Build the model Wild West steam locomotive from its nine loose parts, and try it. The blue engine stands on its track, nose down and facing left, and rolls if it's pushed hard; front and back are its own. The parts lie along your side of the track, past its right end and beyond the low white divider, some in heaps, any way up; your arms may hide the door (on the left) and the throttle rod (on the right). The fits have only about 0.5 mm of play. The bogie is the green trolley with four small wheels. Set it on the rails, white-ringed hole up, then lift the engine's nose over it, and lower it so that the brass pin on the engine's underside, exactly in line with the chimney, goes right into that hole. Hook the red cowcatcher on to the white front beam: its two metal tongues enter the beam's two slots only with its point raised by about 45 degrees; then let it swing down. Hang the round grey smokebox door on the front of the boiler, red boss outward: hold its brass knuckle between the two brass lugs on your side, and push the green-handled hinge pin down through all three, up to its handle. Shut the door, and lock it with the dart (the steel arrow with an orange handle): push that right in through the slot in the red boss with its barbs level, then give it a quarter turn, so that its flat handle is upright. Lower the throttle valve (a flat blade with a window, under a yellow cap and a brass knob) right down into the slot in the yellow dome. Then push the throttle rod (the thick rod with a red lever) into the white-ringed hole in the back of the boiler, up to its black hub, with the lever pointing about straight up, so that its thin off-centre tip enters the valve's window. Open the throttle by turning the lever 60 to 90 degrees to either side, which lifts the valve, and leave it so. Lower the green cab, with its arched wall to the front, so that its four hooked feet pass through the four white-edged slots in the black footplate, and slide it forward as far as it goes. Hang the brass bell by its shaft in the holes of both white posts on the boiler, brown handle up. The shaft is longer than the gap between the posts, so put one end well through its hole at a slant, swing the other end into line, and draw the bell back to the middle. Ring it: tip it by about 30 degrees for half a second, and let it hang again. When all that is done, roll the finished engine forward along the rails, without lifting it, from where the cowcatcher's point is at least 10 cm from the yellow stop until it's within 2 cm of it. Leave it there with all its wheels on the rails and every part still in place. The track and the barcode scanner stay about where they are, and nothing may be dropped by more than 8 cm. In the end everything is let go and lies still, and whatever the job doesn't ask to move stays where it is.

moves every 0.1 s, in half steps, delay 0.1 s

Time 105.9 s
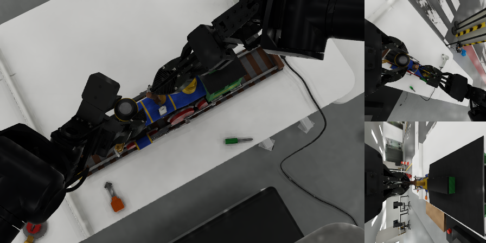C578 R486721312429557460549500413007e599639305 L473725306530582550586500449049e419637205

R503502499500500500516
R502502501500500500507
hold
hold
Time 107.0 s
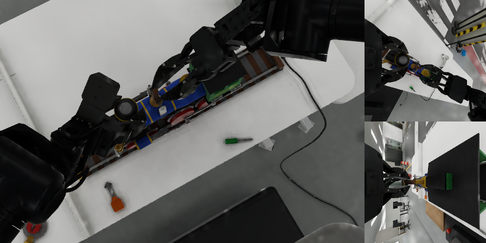C578 R487721311429557460549500413023e600639304 L473725306530582550586500449049e419637205

R503502495
R502502496
hold
hold
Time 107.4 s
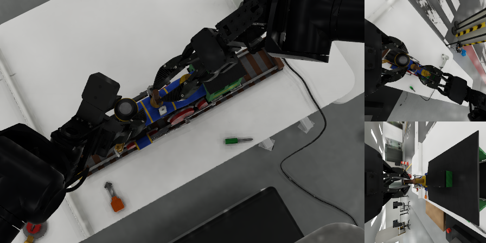C578 R487721311429557460549500413023e601638304 L473725306530582550586500449049e419637205

hold
R513490509
R524478522
R529482518510506503500
R528488504521508507500
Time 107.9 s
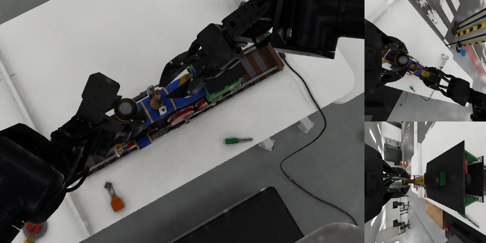C578 R491719314428559463547503412023e605637303 L473725306530582550586500449049e419637205

R525508475526508507500
R517522461528510506500
R515530451529510505500
R514528453529512505500
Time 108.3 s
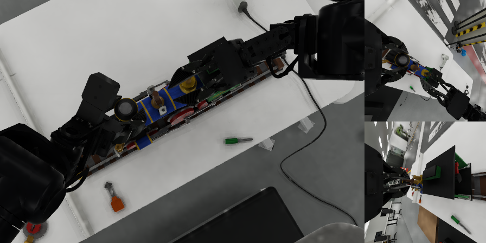C578 R495723310423561484539526412023e615635300 L473725306530582550586500449049e419637205

R515530451529512505507
R515530451530510503507
R516532450529510502505
R515530451530510500500
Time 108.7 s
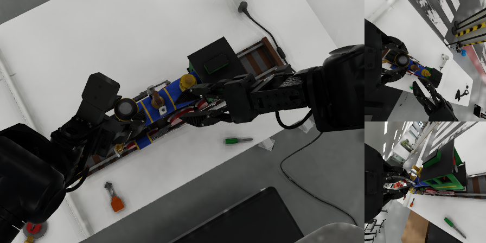C578 R498729303420560507530549418028e619637297 L473725306530582550586500449049e419637205

R516534450530510498500
R511530447530510500500
R511532447528512499500 L514500508
R511534447527512496500 L528500515
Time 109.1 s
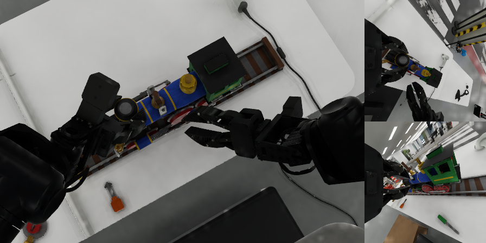C578 R502735297423556530522568430029e617643295 L474725306530582549586500449049e420637207

R505522462514504499500 L546498528
R499508477e476498514 L555498532
Re477484522 L562498536
R494496503 L564500537
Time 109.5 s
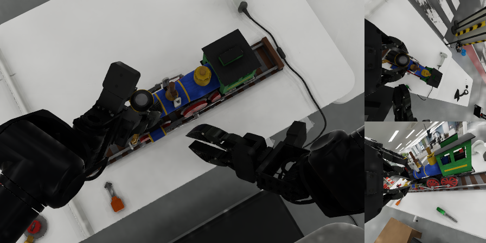C578 R503738291424555535521572434029e613648295 L484725312530582549586500449049e424639213

R496498503 L541500525
R496498503 L540500522
Re483490514 L553500529
Re480488516 L544500524
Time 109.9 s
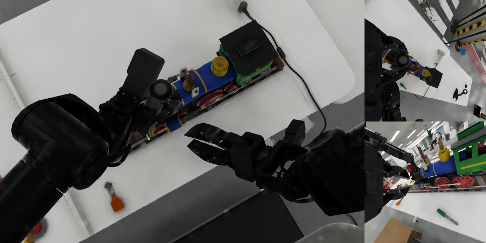C578 R503738291424555535521572434029e611647296 L494725318530582550586500449049e430642220

R496498503 L536500522e530518521
L541500525e534520525
L546500525
L533500518
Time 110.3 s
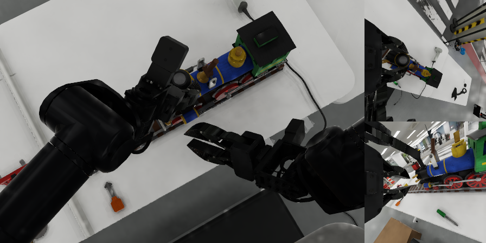C578 R502738292424555535522572434029e609646298 L502725322530582550586500449049e437644226

Re484490512 L528500515
Re484490512 L525500513
L519500511
L516500509
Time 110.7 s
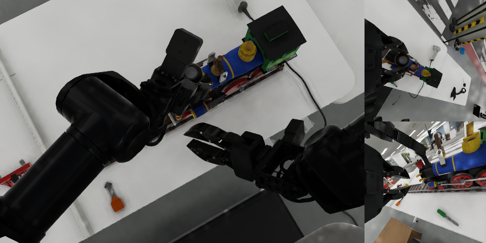C578 R502738292424554535522572434029e608645299 L507725325530582550586500449049e441645229

L512500507
L512500507
L512500507
L514500508
